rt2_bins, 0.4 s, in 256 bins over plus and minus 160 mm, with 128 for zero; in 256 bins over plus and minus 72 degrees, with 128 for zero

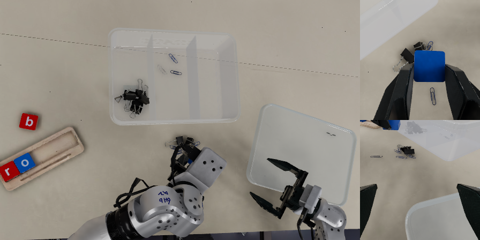R 242 -148 56, 51 84 -20, 85 -52 1, 82. L 281 22 75, 52 -36 -77, -58 -81 -2, 30. Camera 293 208 700, 11 -25 -96, 0 -97 25

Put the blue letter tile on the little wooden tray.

0 128 128 128 128 128 128 0 128 129 128 128 128 128 255
